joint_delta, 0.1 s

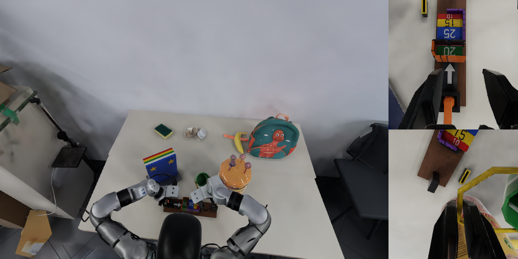R joints -120 -66 93 -21 26 39 69, 276 -102 150, 13 3 -99, 88 45 13, 5. L joints -103 76 -88 -21 -64 31 -45, 245 56 122, -2 -60 -80, -100 2 1, 40. Camera -78 -38 1030, 64 3 -77, 8 -100 3

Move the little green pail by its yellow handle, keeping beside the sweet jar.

R490372530382416376524495 L500500500500500500500499
